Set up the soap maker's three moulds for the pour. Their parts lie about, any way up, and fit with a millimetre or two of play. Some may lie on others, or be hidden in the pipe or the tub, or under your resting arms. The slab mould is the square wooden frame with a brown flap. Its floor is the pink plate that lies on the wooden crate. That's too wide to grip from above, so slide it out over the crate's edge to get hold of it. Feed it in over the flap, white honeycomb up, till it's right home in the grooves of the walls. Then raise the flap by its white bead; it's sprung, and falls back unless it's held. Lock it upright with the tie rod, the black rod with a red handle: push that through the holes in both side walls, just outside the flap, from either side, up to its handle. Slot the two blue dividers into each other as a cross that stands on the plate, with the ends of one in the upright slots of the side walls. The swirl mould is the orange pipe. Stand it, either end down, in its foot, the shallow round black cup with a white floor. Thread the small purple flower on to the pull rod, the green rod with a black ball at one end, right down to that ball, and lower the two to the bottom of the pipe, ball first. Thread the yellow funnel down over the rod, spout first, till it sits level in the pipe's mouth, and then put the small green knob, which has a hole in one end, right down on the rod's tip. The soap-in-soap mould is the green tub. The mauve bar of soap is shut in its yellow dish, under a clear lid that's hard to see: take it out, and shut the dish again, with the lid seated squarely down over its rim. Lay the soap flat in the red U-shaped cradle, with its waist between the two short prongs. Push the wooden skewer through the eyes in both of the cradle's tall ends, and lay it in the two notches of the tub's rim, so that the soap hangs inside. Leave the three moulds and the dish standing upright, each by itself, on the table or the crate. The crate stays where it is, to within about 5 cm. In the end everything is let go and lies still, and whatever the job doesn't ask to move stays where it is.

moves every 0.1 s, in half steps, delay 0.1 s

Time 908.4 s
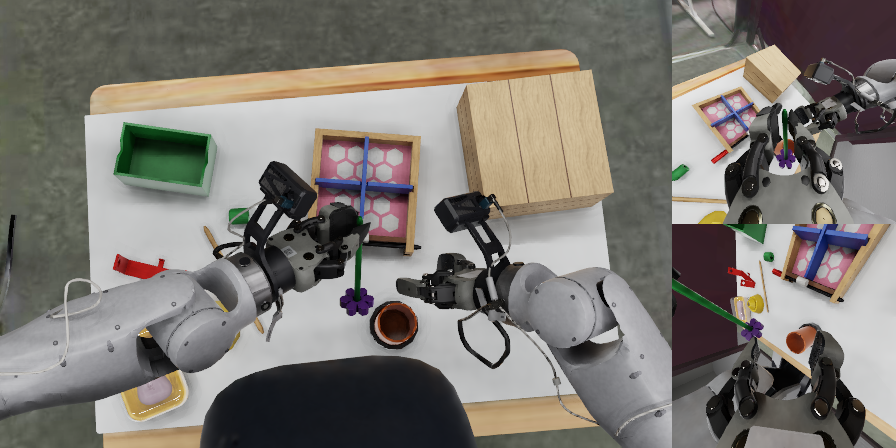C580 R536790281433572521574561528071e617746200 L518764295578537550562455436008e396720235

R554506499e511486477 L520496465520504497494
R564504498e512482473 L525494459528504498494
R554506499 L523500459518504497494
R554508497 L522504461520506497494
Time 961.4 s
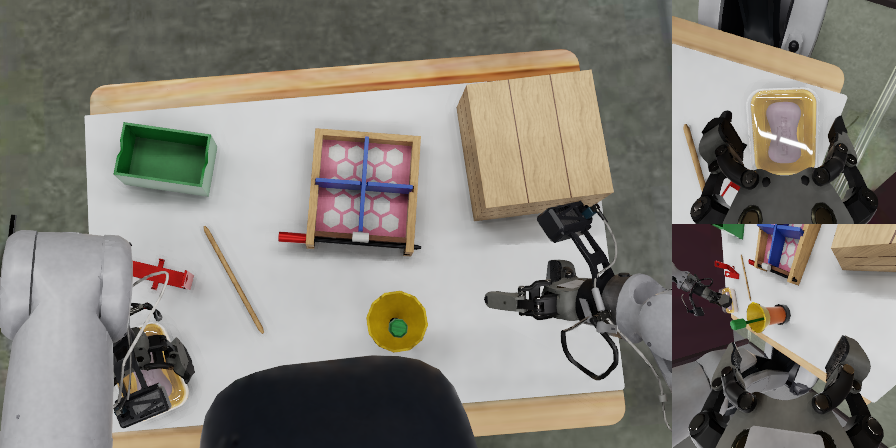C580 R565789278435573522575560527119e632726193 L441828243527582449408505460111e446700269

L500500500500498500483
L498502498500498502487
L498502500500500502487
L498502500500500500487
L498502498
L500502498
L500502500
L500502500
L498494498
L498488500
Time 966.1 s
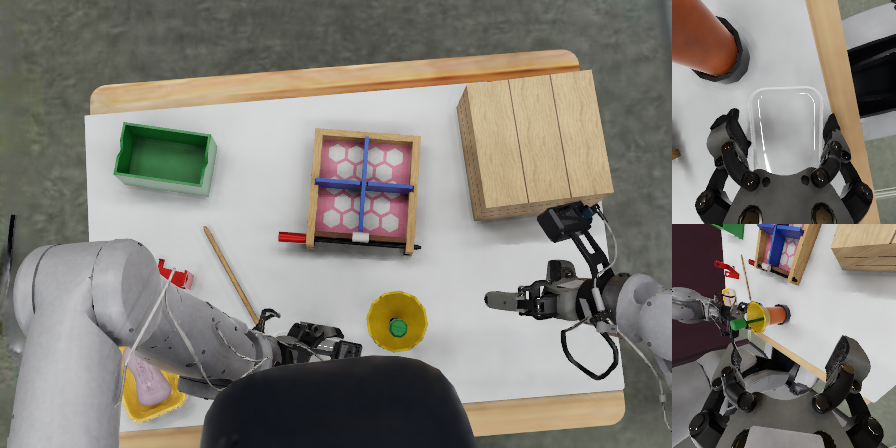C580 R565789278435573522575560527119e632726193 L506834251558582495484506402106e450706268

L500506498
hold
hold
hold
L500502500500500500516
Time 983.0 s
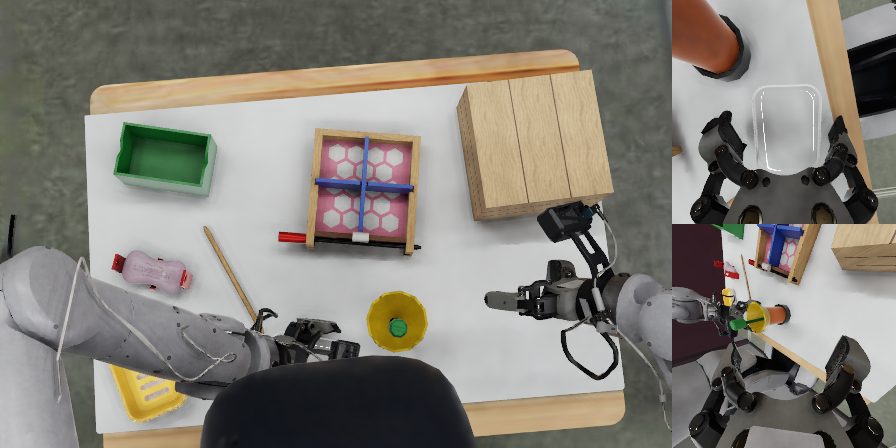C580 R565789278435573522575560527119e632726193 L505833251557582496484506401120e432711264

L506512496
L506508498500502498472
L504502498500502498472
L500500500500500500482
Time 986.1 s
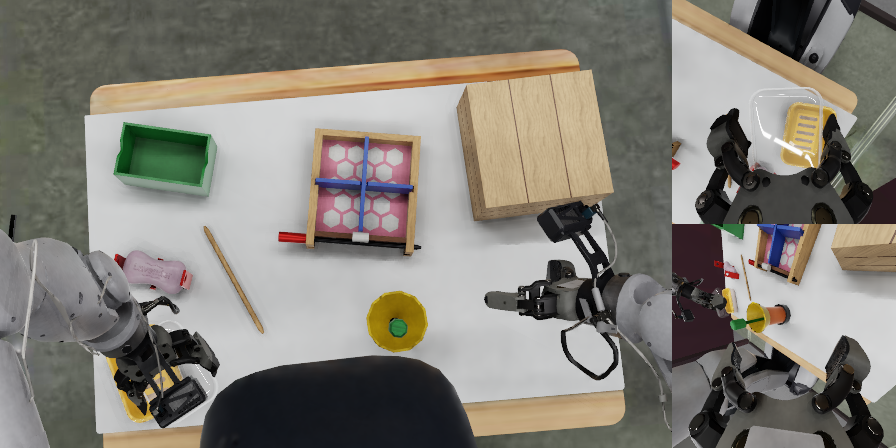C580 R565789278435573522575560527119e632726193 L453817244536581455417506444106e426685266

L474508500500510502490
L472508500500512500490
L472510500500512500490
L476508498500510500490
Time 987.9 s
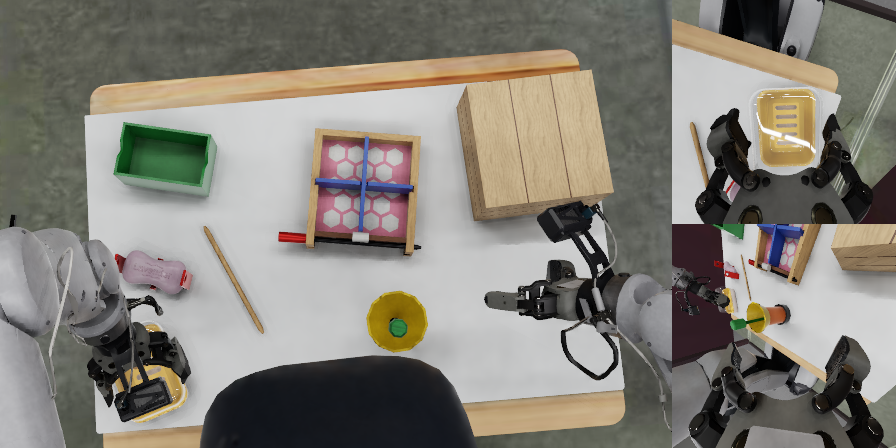C580 R565789278435573522575560527119e632726193 L442824244525580445408501460106e429694267

L502508500
L502510500
L504510502
L506506498
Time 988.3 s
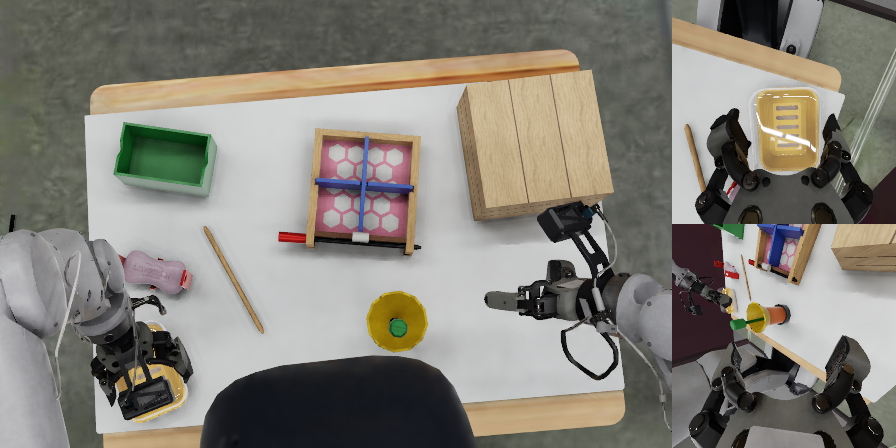C580 R565789278435573522575560527119e632726193 L442826244525580445408501461106e430697267

L506502494
L506500492
L506498492
L504500494504498504490
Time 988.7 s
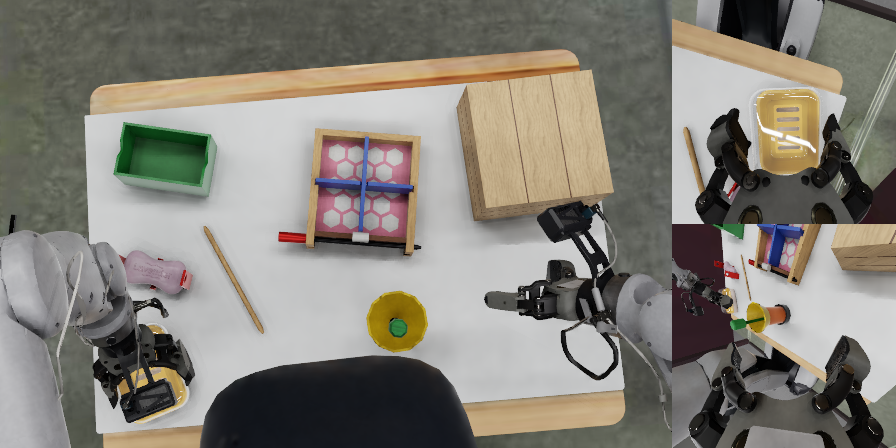C580 R565789278435573522575560527119e632726193 L442827242525579445408501461106e430697267

L502502496508498506490
L498500496
L492498498
L490500497
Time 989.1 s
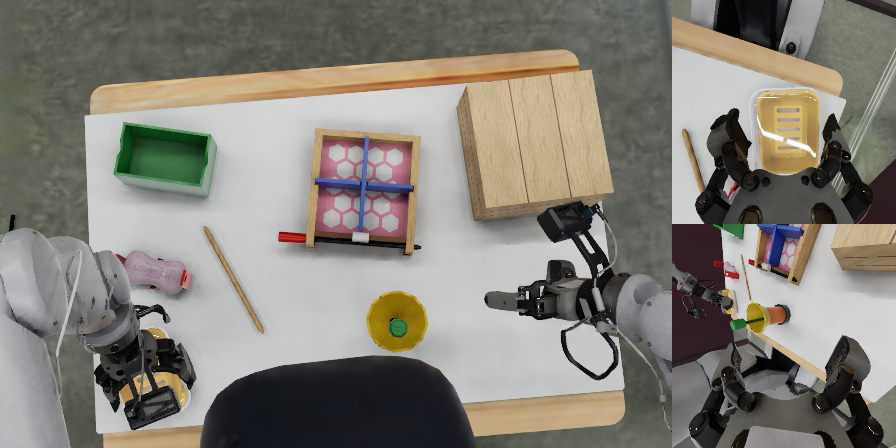C580 R565789278435573522575560527119e632726193 L442827242523582447408500460106e431696267

L490500497
L490500497
L490500497
L492502498502500494490
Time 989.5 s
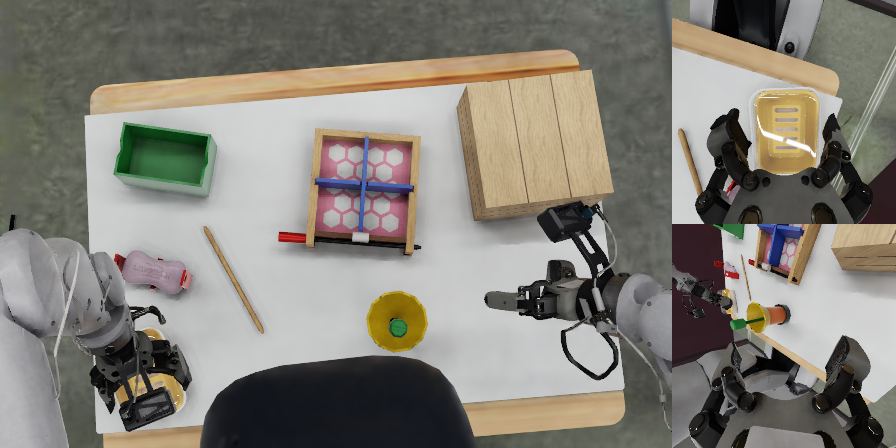C580 R565789278435573522575560527119e632726193 L441827241523582447408500460106e430696267

L494506496505500488490
L494506496502500494490
L494508500
L494508500500500500516
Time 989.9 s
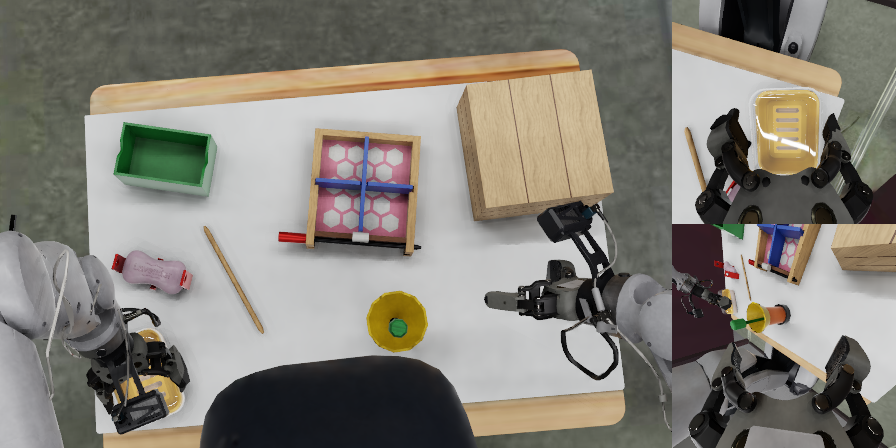C580 R565789278435573522575560527119e632726193 L441827241527581448408506460106e428696267

L494508500502500502516
L496504498502498502512
hold
hold
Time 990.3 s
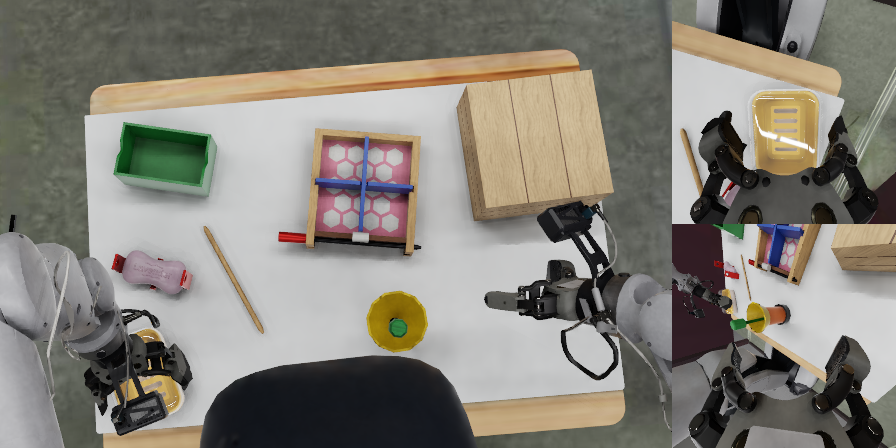C580 R565789278435573522575560527119e632726193 L440828240527582449408505461120e428697266

hold
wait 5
R482492507502496496472 L495472510
R465484512506494492472 L491444519
R463480512508492495483 L491442523
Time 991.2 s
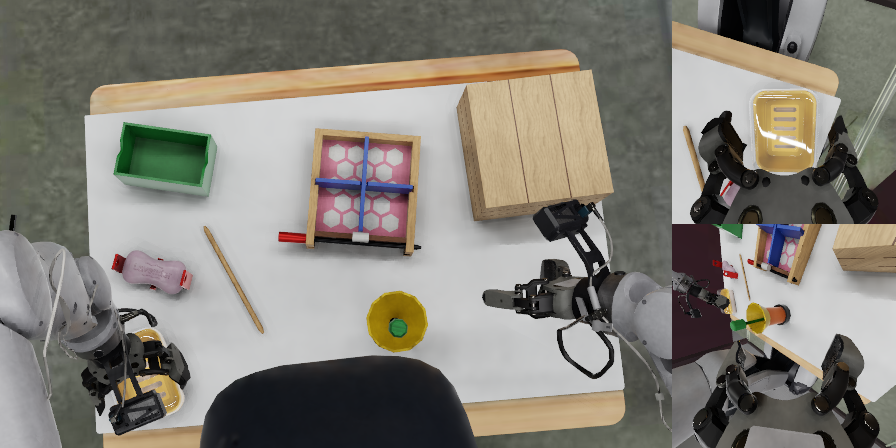C580 R563788279436574521576558528102e632726195 L439825241527582449409505460120e427694266

R453478515508490493476 L488450529504488496500
R443476520511488487479 L484454537508476493500
R431470522513486487487 L482468537508476493500
R429470520513486487500 L488480527506480494500
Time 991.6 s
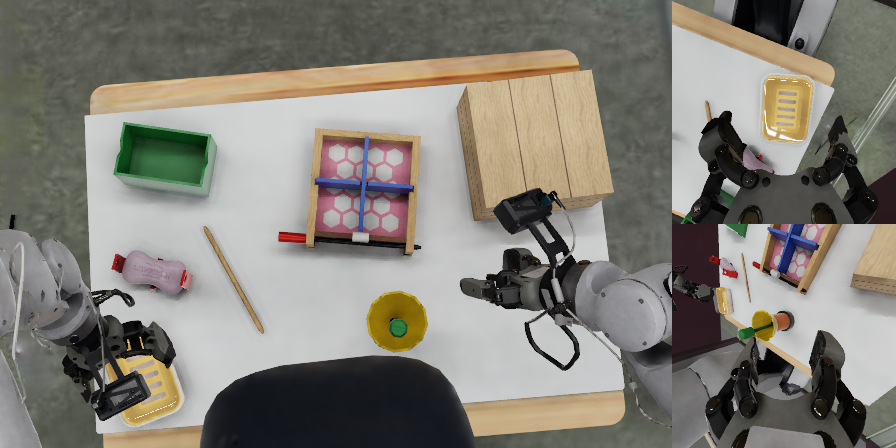C580 R552784282441578522579549538072e632728204 L436814249536583457415510449120e421684264

R429472520513486487500 L490486525506480494500
R425476517513486487500 L486490531508480495492
R421482515513488487500 L482494535506482496492
R419482513511488489500 L482496539506484496495
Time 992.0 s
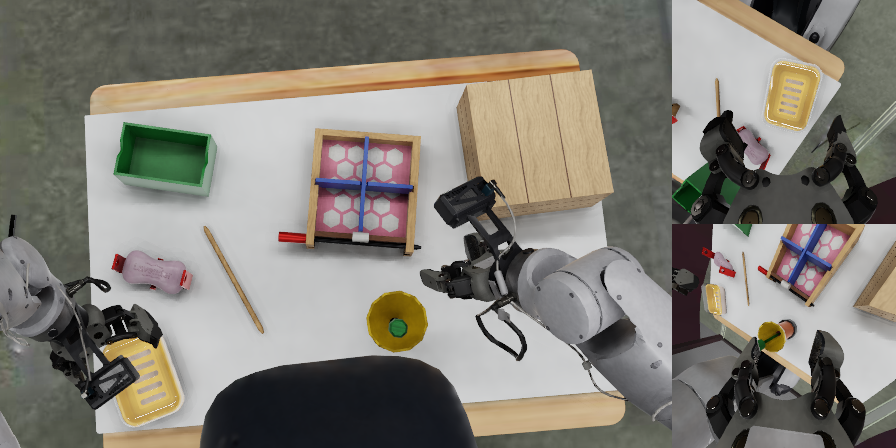C580 R541781285449583523580537547071e628734215 L434812254543583465422515439116e415681262

R417490507509488489500 L484498537506486496475
R418500505509490489500 L486500533506486496475
R420506501507492488500 L488500533506488496485
R424514497505492488500 L488500531504488496473
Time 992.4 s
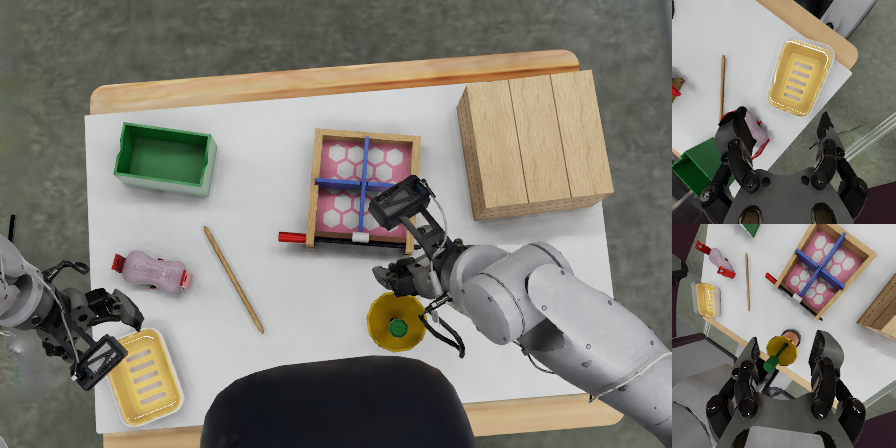C580 R526781287456586526581525554071e617743227 L431812261548584474429519432090e411682259

R424520493505494488500 L488500533504488496475
R427526489505496488500e448508559 L486500531504488496484
R431532484503496490500e453504553 L486500533506488496472
R441540484503496490500 L486500533506488496475
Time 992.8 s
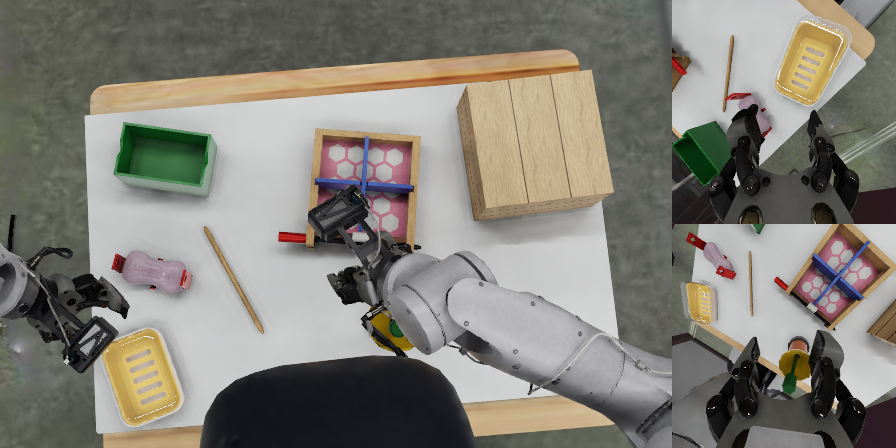C580 R510787285464589528581515556071e604748238 L427812268552583482437524426054e408684257

R441544478499498490500 L486500531504488496485
R463526484 L493500520502494496500
R467528484498500496500 L493502520502492496477
R463542484500504494500 L488500529504488496477
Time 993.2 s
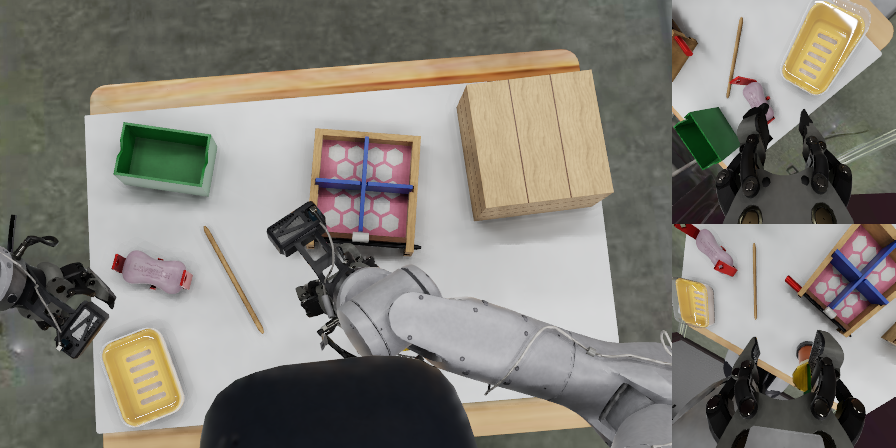C580 R503793282468591527582511557071e596750242 L425812273555582487442527423035e406685256

R452554473499502492500e449514509 L484500533506488496487
R452556469497502492483e448516503 L484504537506486496500
R456554473499502492483 L484508539506482494500
R456554471496502494490 L482508539508480495500
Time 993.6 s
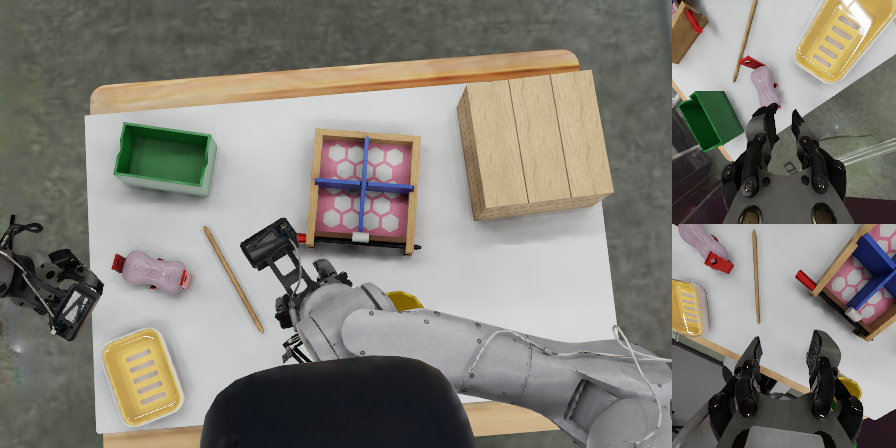C580 R494804278475593528584507554060e586753242 L422812280558581497452531418017e404688254

R456556469496504494482 L484514533508480495500
R458556471496504494483 L486516531508480495500
R460552471496502494490e442522466 L488516525506482494500
R473534480e458518467 L491510515504490496500
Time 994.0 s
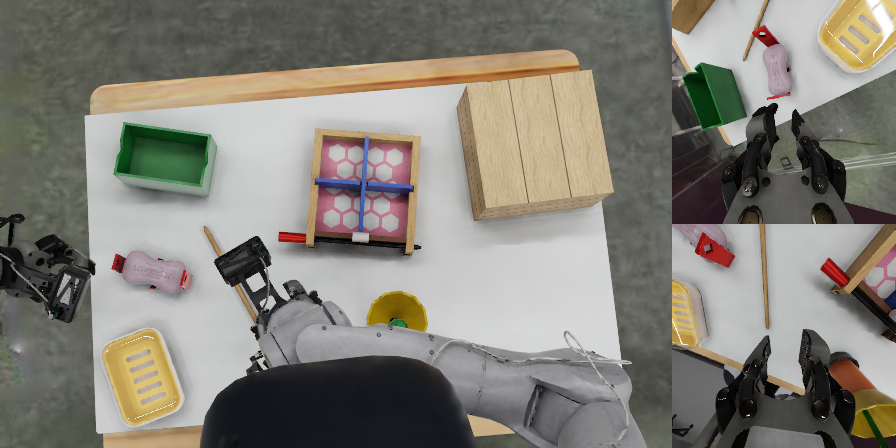C580 R485816273480594528585503552038e575756239 L418815288561579511467538414017e401694251

R475528476496502498483 L495510512504492498500
R479528485498504496483 L497510514504490498500
R481526487498502496490 L495510512504492498500
R483522487e472510470 L495508510502494498500
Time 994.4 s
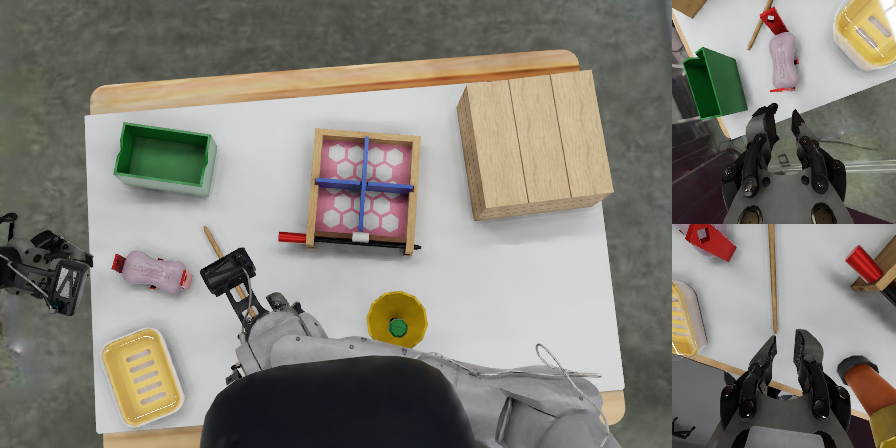C580 R482821270483595526586502550022e569759235 L417817289561578516472540413017e400696250

R487518489498502498500e474512466 L498508508502494498500
R489516485 L500506506502496498500
R491512491 L498504506502496498500
R490510495 L498504508
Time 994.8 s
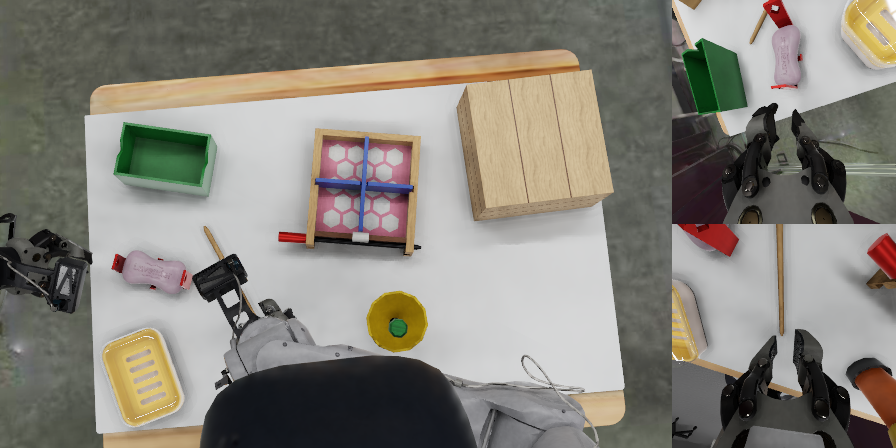C580 R479824269484595526587501550022e564760231 L417818291561577520476541412017e400699249

R492512494498500498500 L500504506502496498500
R492512494e480506473 L500504506
R494508494e482508469 L500502504
R497506488
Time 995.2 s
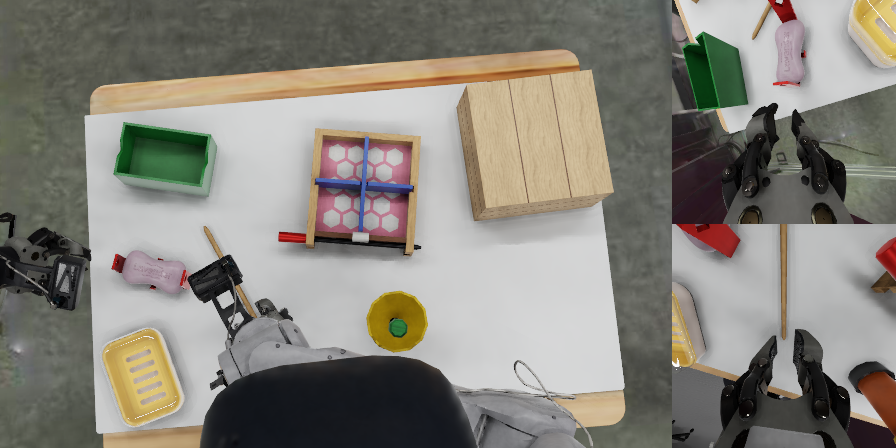C580 R478826269485595526587500550022e562760229 L416819292561576522478542412017e400700249

R498502496
hold
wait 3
R500512502
R500520504
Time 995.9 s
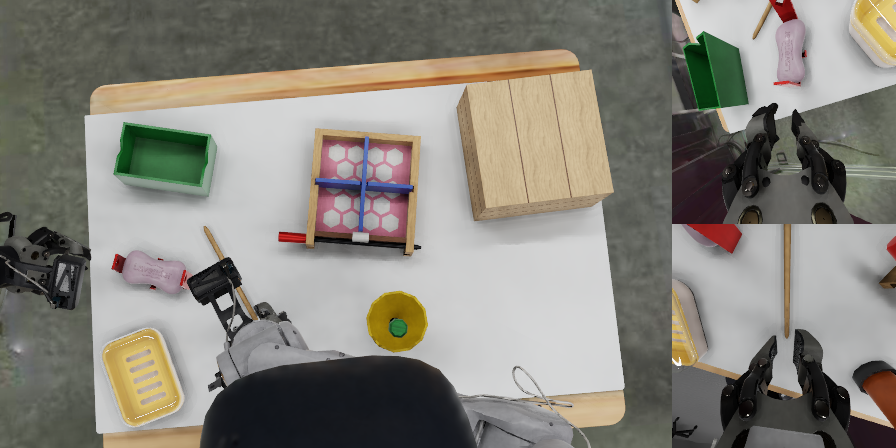C580 R477827268485596525587501550022e561761227 L416819292561576522478542412017e400700249

R500522502
R498518502500502500500e487502481
R498512500e487502479
R496512496
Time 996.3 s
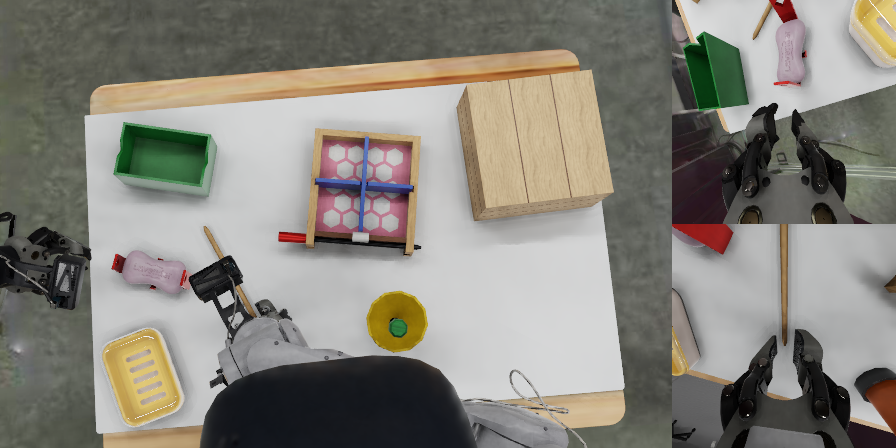C580 R478830269486596525587500549022e559761225 L416819292561576522478542412017e400700249

R496512500
R498514502
R498512500
R500506500500500500478
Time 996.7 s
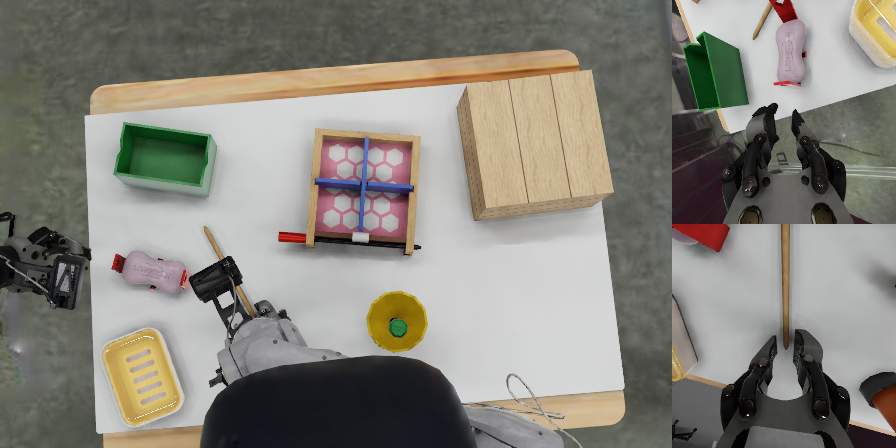C580 R477833269486596525587500549022e558761224 L416819292561576522478542412017e400700249

R498502498500500500478
R498500500500500500490e495502490
R500500500500500500494
R500502496498502500494
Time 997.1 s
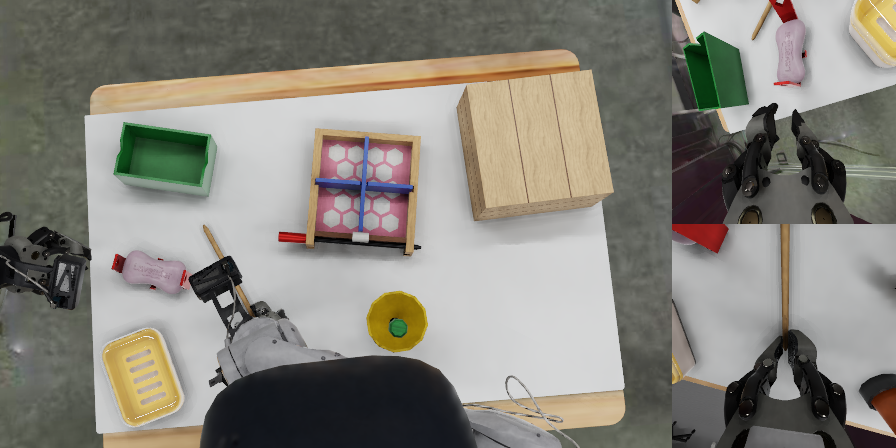C580 R477833269486596525587500549006e557761223 L416819292561576522478542412017e400700249

R500502498500500500494
hold
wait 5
R502470502
R504438504500498500494
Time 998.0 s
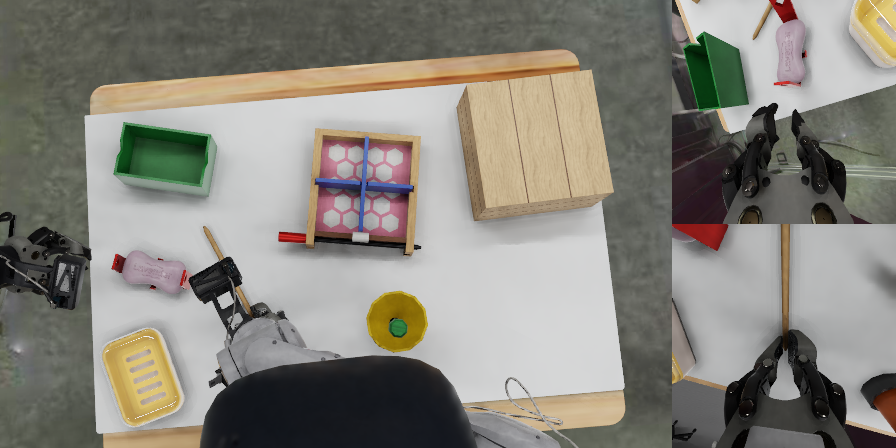C580 R478832268486596524587500549006e559761223 L416819292561576522478542412017e400700249

R505426510498482506494
R511430513493468510494
R529452516494466508494
R535466520494466508494
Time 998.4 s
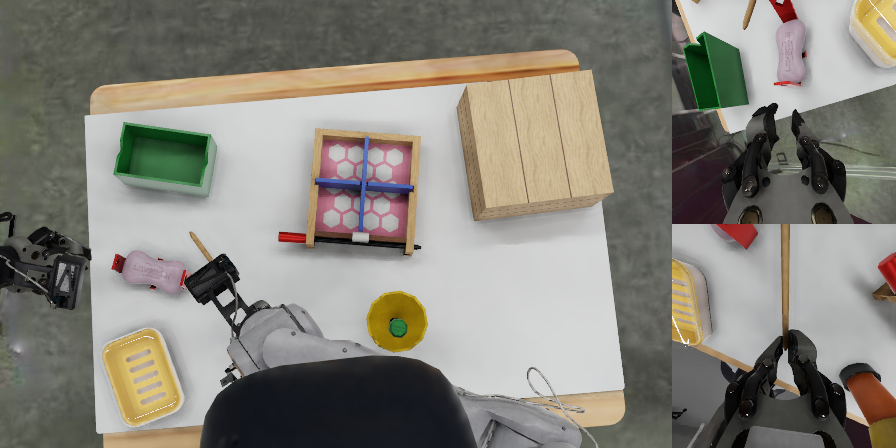C580 R479819269477596516576507565006e566761228 L416819292561576522478542412017e400700249

R543484519492466505494
R545490523494468508494
R547498523494468508494
R543500523494468506494e551478543
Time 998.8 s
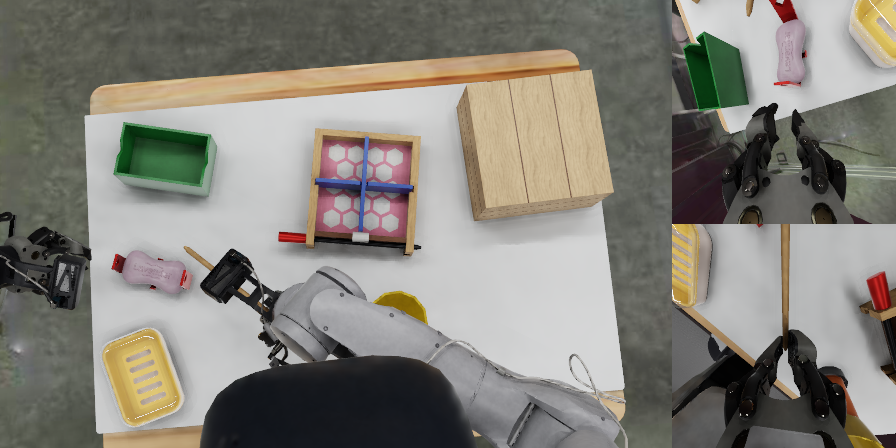C580 R486817270470595504558515580006e574760232 L416819292561576522478542412017e400700249

R529500520498482502494e536480540
R527506520500482502494
R522508507496476504494
R523510511496482502494
